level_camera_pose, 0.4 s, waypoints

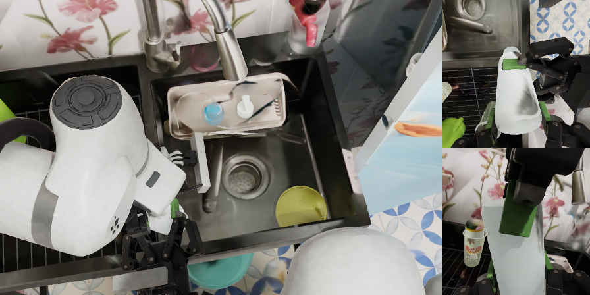R -110 879 242, -17 0 99, 93 -34 16, 60. L -132 811 227, 0 100 -3, 25 -3 -97, 59. Camera 1226, 0 93 37, 100 0 0
R472720311483500599593466516060 L467703307500600497525497403059

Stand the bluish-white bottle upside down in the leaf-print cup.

R472720310483500599593466516027 L467703307500600497525497403019
